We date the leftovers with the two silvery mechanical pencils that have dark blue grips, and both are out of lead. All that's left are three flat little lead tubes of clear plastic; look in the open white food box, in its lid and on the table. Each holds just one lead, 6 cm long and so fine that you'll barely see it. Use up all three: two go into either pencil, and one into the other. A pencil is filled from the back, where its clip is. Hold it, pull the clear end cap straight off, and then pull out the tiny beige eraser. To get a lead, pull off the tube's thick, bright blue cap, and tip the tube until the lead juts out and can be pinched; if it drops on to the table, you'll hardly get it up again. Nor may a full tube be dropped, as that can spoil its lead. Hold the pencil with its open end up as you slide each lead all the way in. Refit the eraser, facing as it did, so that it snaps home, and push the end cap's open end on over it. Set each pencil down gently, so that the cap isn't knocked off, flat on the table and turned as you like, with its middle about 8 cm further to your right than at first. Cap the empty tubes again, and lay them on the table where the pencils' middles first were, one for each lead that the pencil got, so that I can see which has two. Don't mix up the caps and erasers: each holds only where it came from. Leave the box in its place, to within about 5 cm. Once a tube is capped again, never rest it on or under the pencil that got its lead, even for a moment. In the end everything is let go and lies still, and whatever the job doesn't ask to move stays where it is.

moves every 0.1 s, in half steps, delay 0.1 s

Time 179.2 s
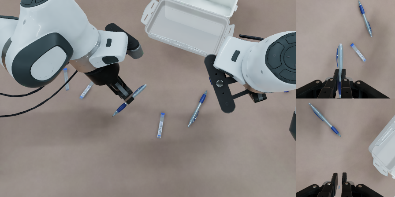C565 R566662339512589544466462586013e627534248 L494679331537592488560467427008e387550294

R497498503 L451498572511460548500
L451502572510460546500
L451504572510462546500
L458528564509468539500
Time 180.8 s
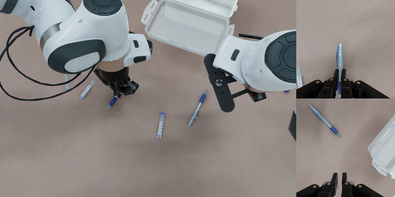C565 R565662339512589544466462586013e627534248 L485694342501600497586498449008e404556294

L492520531508496501500
L489518530510496502500
L489518530510496502500
L489514527508496504500
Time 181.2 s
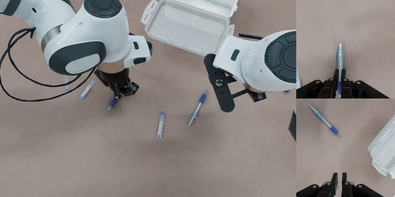C565 R565662339512589544466462586013e627534248 L485696342501600497586498449008e404557295

L489510527507496502500
L490508529507496502500
L490506529507496502500
L490506529507496502500
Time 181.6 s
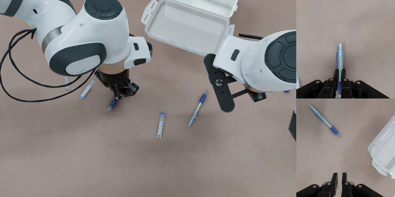C565 R565662339512589544466462586013e627534248 L485696342501600497586498449008e405558295

L491506523507498502500
L494506515
L500504506
hold
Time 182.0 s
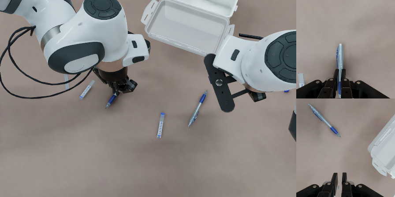C565 R565662339512589544466462586013e627534248 L484697345500600500587500451008e405558296

hold
hold
hold
hold
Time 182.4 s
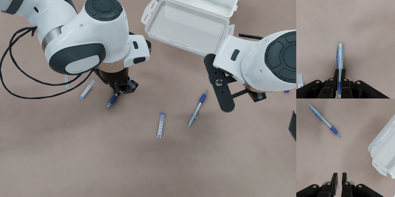C565 R565662339512589544466462586013e627534248 L484697345500600500587500450008e405558296

hold
L497498500500500500518
L497498500500500500518
L497470500500500500518
L497444500500500500506
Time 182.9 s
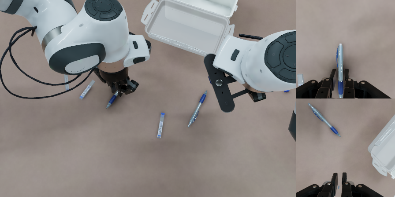C565 R565662339512589544466462586013e627534248 L484697345500600500587500451023e405558296

L476422499500488500500
L451406494498476501500
L420422489496460501500
L395444481496452501500
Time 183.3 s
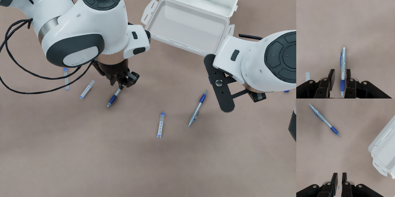C565 R566662339512589544466462586013e627534248 L484690349501600503590501456026e403555293

L380468475494446502500
L376482474494444500500
L380488475496444498500
L387488477497444497500
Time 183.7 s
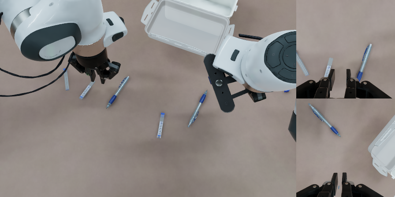C565 R565662339512589544466462586013e627534248 L470686349499600501598501481026e397548288

L415486477499458498500
L425484479499462498500
L435482479499466498500
L438484479497468497500
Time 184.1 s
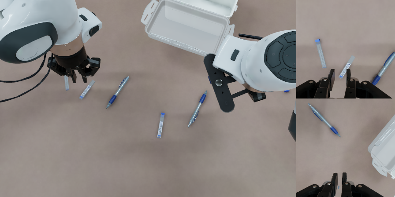C565 R565662339512589544466462586013e627534248 L458686349499600501600501502026e393545284

L443486482497472497500
L453494482499478496500
L465502483500484497500
L473506481499488498500
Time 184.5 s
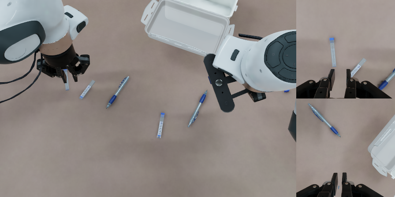C565 R565662339512589544466462586013e627534248 L451686349499600501599501515026e391543282

L476508481499490498500
L479508484499492498500
L480510485499492498500
L481512487499492498500
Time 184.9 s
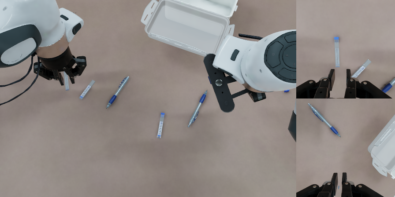C565 R565662339512589544466462586013e627534248 L449688348499600500598501519026e391543282

L485510489499494498500
L488506489
L491504489
L494504490
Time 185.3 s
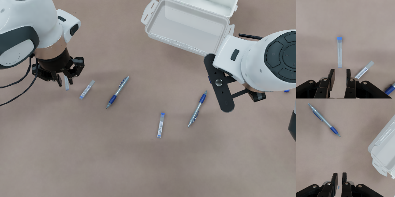C565 R565662339512589544466462586013e627534248 L448688348499600500598501521026e391543283

L494504490
L494504490
L494502490
L494500492
L496498495
L499496498
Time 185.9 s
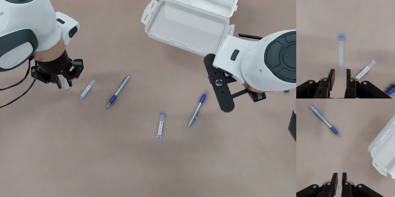C565 R565662339512589544466462586013e627534248 L447689347499600500598501521026e391543283

L497494500
L499494498
L499494498
L499494498
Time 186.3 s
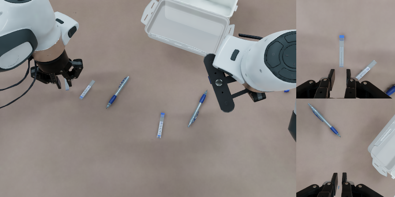C565 R565662339512589544466462586013e627534248 L447690347500600500598500522026e391543283

L499494498
L499496498
hold
hold
hold
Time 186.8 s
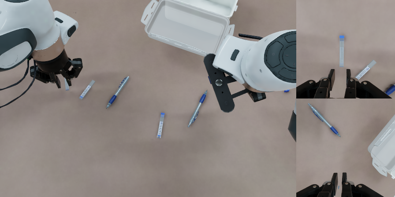C565 R565662339512589544466462586013e627534248 L447689347500600500598500522026e390543282

hold
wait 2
L498514510
L496526517
L497530518
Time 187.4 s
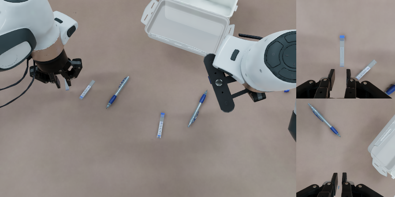C565 R565662339512589544466462586013e627534248 L447689347500600500598500521026e390543282

L498538523
L501544526
L500546528
L502544530500504500500
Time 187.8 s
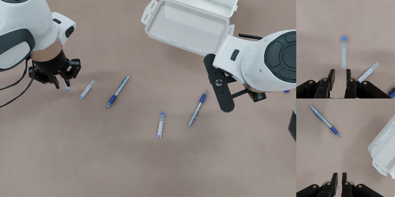C565 R565662339512589544466462586013e627534248 L445691347500600499598500522026e390543284

L504536530
L506534529
L506532526
L505532525
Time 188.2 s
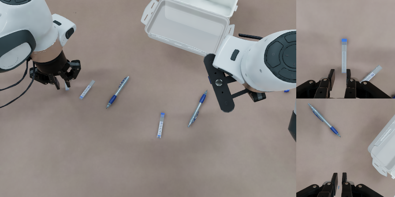C565 R565662339512589544466462586013e627534248 L445694348501600499598500522026e391545286

L504530523
L504528523
L504526523
L507526523
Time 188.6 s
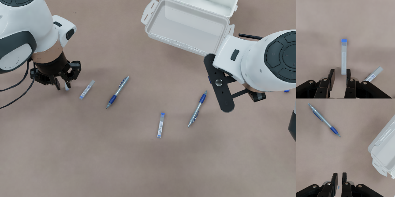C565 R565662339512589544466462586013e627534248 L445695348501600498598500522026e391546287

L507524523
L505526522
L505526522
L505526522
L505526522
L505524522
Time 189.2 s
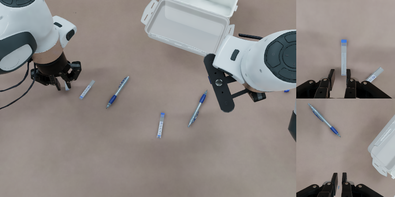C565 R565662339512589544466462586013e627534248 L445696348501600498598499521026e391546288

L505524522
L505522522
L505520519
L507516512
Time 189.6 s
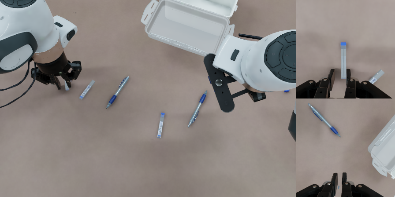C565 R565662339512589544466462586013e627534248 L445697350500600499598500520026e391547289

L507510505
L506502500
L500500500500500500500
L500500500
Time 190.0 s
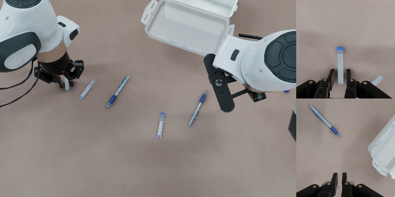C565 R565662339512589544466462586013e627534248 L446699352500600499598500520026e392549291

hold
hold
L496500493
L494498487500498503500
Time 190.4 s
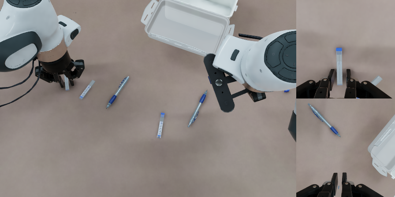C565 R565662339512589544466462586013e627534248 L446699352500600500598500520026e393549291

L494498487
L494498487
L494498487
L494498487
L494498487
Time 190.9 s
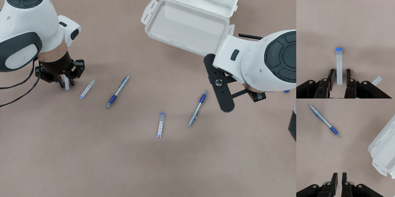C565 R565662339512589544466462586013e627534248 L446699352500600500598500520026e393549291

L494498487
L494498487
L494498487
L494480487
L496464485
L497444469
L501426452
L500430450
L494442453
L485458460
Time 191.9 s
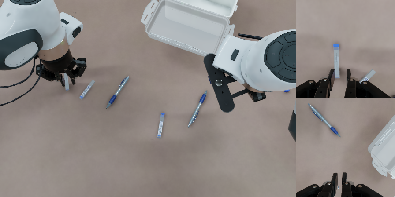C565 R565662339512589544466462586013e627534248 L448694351500600501598500519026e392547288

L483472467
L485478476
L491480486
L496484495
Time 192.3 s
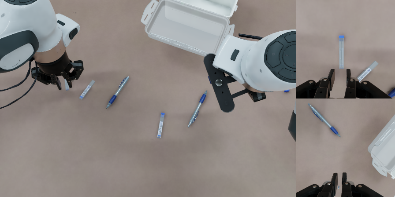C565 R565662339512589544466462586013e627534248 L447691346499600499598501521026e391544284

L500490503
L500498506
L501504507
L501506504
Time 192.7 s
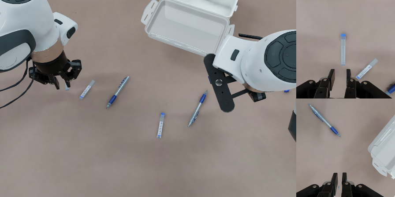C565 R565662339512589544466462586013e627534248 L446689346499600500598501521026e390542281

L503506503
L504506502
L504506502
L504506502
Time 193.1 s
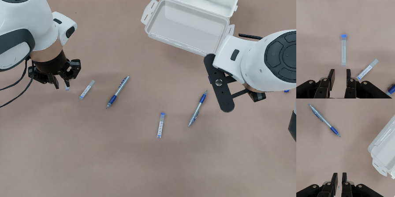C565 R565662339512589544466462586013e627534248 L446689346499600500598501520026e390542282

L504506502
L504506502
L504506502
L504504505
L505502506
L505500506
